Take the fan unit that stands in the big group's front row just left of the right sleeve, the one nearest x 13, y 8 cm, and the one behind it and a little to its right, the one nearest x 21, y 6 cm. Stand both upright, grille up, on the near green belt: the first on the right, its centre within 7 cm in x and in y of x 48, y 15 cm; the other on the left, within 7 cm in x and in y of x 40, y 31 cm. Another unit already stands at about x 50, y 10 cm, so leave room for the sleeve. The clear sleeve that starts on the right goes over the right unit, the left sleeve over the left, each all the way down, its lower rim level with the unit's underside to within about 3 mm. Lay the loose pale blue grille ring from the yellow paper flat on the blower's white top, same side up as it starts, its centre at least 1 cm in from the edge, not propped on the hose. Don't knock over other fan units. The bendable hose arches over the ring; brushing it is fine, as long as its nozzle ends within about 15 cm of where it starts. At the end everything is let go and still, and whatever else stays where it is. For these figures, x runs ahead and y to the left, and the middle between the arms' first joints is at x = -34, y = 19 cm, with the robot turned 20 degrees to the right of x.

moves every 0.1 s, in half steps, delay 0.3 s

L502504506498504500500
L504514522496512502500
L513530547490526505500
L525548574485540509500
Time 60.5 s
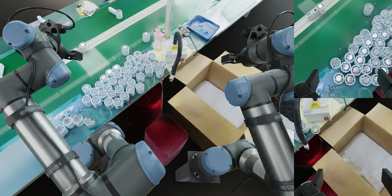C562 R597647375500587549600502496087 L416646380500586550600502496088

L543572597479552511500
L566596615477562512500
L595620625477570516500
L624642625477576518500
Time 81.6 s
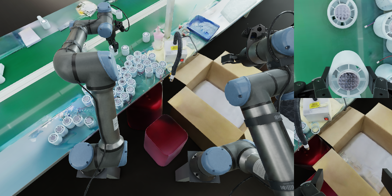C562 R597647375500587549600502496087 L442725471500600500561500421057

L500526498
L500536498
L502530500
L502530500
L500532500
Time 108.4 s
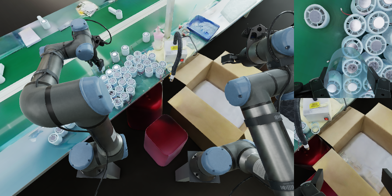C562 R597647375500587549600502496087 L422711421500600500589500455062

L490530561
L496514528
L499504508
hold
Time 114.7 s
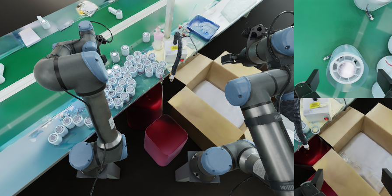C562 R597647375500587549600502496087 L417735446500600499589500455087

L500466504
L500466502
L500464502
L500460502
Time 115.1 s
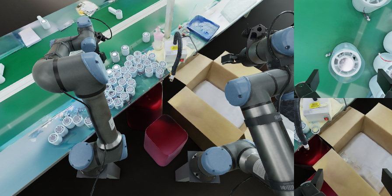C562 R597647375500587549600502496087 L417730446500600499589500455087

L500462502
L500462502
L500466502
L500466502
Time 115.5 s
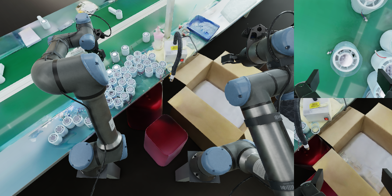C562 R597647375500587549600502496087 L417724446500600499589500455087

L500464502
L500462502
L500474502
L500486500
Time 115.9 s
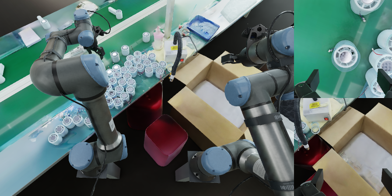C562 R597647375500587549600502496087 L417718447500600499589499455087

L500494500
L500494502
L500496502
L500496500
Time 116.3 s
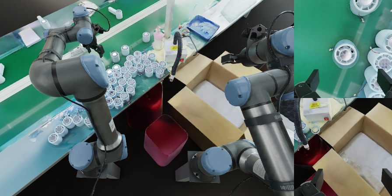C562 R597647375500587549600502496087 L417715447500600500589500455087

hold
hold
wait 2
R495504508
R484512531498492500500
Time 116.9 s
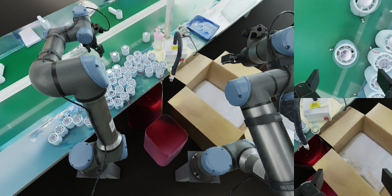C562 R597647375500587549600502496087 L417714447500600500589500455087

R467528564498484500500
R453548597496474500500
R441566624498468500500
R434592642496462500500
R429612653498458500500
R429636655500454502500
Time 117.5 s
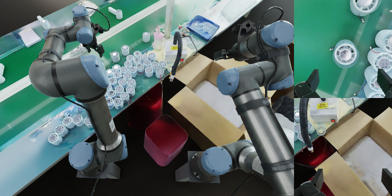C562 R591653388495588548600502507087 L417714447500600500589500455087

R433654652502452502500
R438672640504452502500
R445686622504452502500
R453690605508452505500
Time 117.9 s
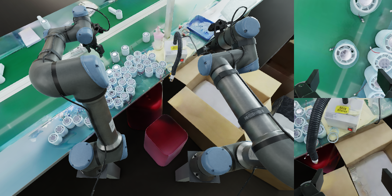C562 R578675415482588544594503534087 L417714447500600500589500455087

R462686582508456505500
R470676562510460505500
R477656540510466505500
R484632527510472505500
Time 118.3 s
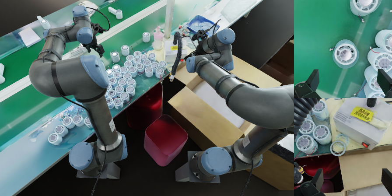C562 R568708437467586539579503561087 L417714447500600500589500455087

R489598513508480503500
R494564506504488502500
R498526502502494500500
R500508500
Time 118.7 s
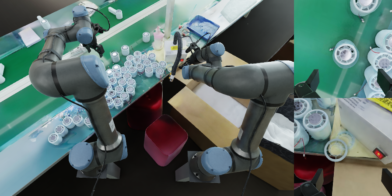C562 R564736445457583536565501576087 L417714447500600500589500455087

hold
hold
hold
R488502503500500500490
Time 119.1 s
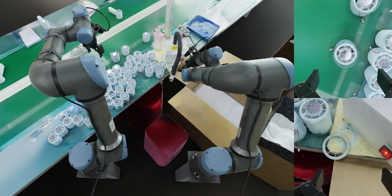C562 R563741445455582535561500579087 L417714447500600500589500455087

R477506506500500500490
R469510508500500500491
R480510505
R478508504
R475508506
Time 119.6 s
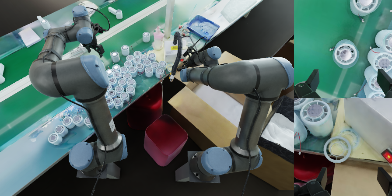C562 R561742446455582535561500579077 L417714447500600500589500455087

R469510508
R469512508
R469512508
R469512508
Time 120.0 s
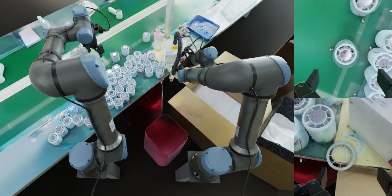C562 R556743447455582535561500579077 L417714447500600500589500455087

R472514506
R471516508
R473518508
R473518508
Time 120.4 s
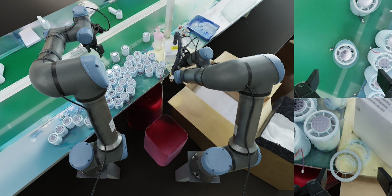C562 R551745448455582535561500579077 L417714447500600500589500455087

R484512505
R490514505
R496516504
R496520502
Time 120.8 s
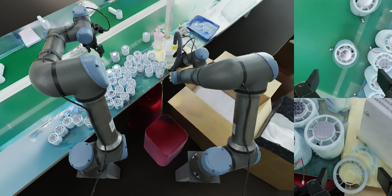C562 R546748449455582535561500579077 L417714447500600500589500455087

R498516502
R500512500
R500506500
R500502500500500500460
